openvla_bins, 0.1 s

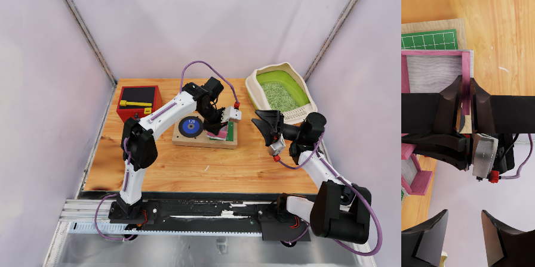R 212 -60 721, -96 -22 16, -2 -52 -85, 46. L 73 -7 815, 58 54 60, -19 81 -55, 10. Camera 854, -2 -50 -86

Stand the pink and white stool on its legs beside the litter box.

127 129 131 128 129 129 134 128 128 128 128 129 127 0
